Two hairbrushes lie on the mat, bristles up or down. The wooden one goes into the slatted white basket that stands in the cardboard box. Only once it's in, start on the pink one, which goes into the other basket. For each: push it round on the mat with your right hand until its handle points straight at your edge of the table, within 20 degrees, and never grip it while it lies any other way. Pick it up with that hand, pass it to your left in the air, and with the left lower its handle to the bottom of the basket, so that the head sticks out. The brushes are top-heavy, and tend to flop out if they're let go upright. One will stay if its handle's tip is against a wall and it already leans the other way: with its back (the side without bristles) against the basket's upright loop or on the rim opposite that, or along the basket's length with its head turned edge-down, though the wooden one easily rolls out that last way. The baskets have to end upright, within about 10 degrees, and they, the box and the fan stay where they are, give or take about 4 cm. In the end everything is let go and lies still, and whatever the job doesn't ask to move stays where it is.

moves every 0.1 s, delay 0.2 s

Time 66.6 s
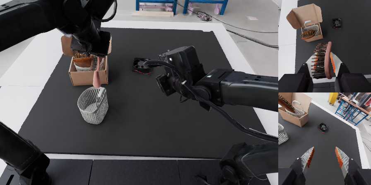C545 R528604377483551585587468536057 L470585379500578562599510487032

R500515496488496499500 L497496493497503506490
R500516496489496498500 L499499493496503505490
R500515496491496498500 L500500493495504504490
R501513498492496498500 L502500493495504503490
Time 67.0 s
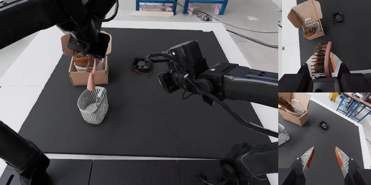C545 R530604378482555581588472538057 L468584376497581559597517482032

R501513498493496497500 L504500493495504502490
R499512498493496497500 L504500495496503501490
R497511497494496497500 L504500496498502500490
R497510497494496497500 L503499498
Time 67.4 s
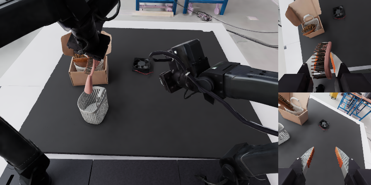C545 R531605378482557580589474538057 L468585374495584554596519478032

R497510497494496497500 L503498499
R497510497495496497500 L503498500
R498510497495497497500 L503498500
R499507498497498498500 L502498501
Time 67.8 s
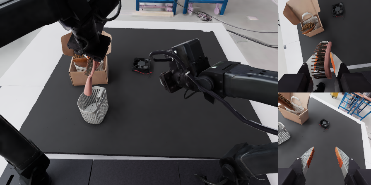C545 R531606378481559579588475540057 L468585373495585552595520477032

R500504499 L502498501
L501498501
L501498501
L501498501
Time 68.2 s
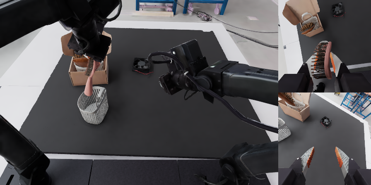C545 R531608377481562576587474543057 L469585373496585552595519476032

L501498501
L500498501
hold
hold
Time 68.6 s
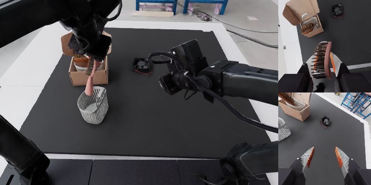C545 R531608377481562576587474543057 L469585373496585552595519476032

hold
L497514501500500501490
L495529502499500502490
L494533502498500503490
L495535503
L495533506
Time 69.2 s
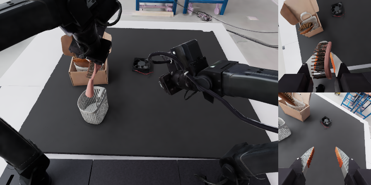C545 R531608377481562576587474543057 L469590373496585552595520475032

L493533505
L494529505
L496523506
L496520505
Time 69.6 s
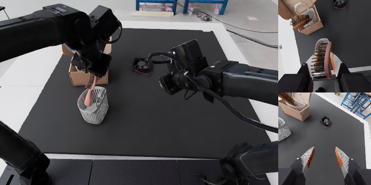C545 R531608377481562576587474543057 L467601373494586550594521475032

L496517504
L496515503
L496513503
L495512502
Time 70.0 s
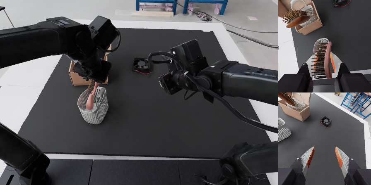C545 R530608377481562576587474543057 L467607373495586551595521475032

L494512501
L494512500
L494511500
L494511500
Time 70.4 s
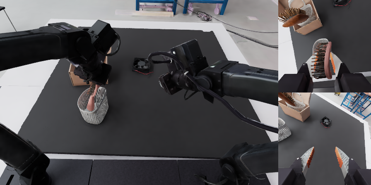C545 R530608377481562576587474543057 L467610374495585552595520475032

L494509500
L494507500
L495505499
L495505499
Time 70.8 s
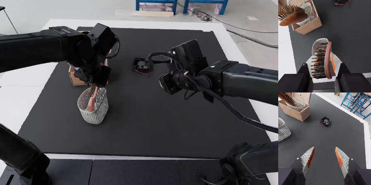C545 R530608377481562576587474543057 L467611374496585552595520475032

L494505499
L494505498
L495504498
L497503499
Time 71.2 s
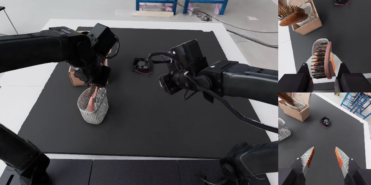C545 R531608377481562576587474543057 L466612374495585552595520475032

L499502499
hold
hold
hold
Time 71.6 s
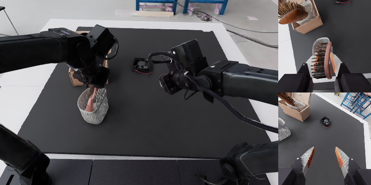C545 R531608377481562576587474543057 L465613374495586552595521475032

hold
L500499500500500500540
L500499500500500500540
L500497498500500500540
L500495497500500500512
L501485490500500500507
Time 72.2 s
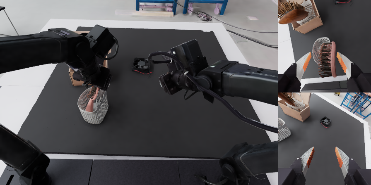C545 R531608377481562576587474542057 L465613374495585552595521475071

L501476484
L502461476
L502451471
L498465476499498502500
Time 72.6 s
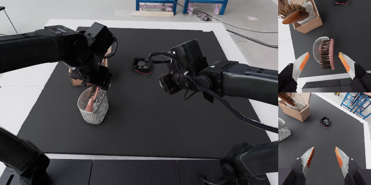C545 R531608377481562576587474542057 L466608372496585552595520474080

L492484484497496504500
L489500490496496505500
L493502495497497504500
L496500498499498503500
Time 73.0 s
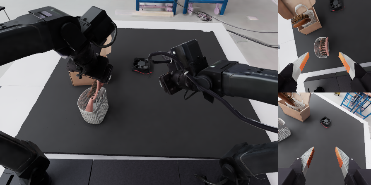C545 R531608377481562576587474542057 L467597366499585553595518474080

L497500499499498503500
hold
hold
hold
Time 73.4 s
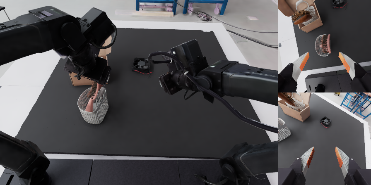C545 R531608377481562576587474542057 L466598365496586552595520475080

hold
hold
hold
hold
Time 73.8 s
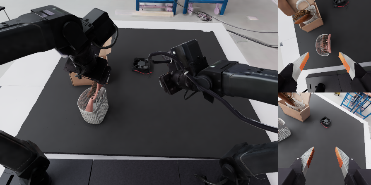C545 R531608377481562576587474542057 L466598365494586551595521476080

hold
hold
hold
hold
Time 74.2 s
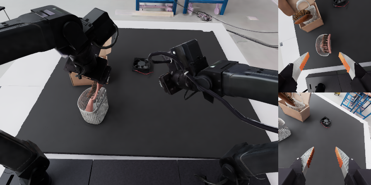C545 R531608377481562576587474542057 L466598365494586551595521476080

hold
hold
hold
hold
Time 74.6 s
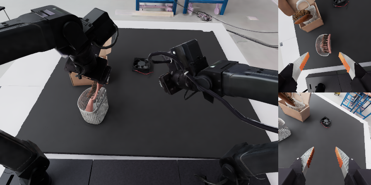C545 R531608377481562576587474542057 L466598365494586551595521476080

hold
hold
hold
hold
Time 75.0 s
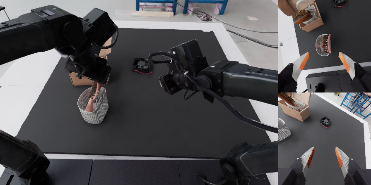C545 R531608377481562576587474542057 L466598365494586551595521476080

done
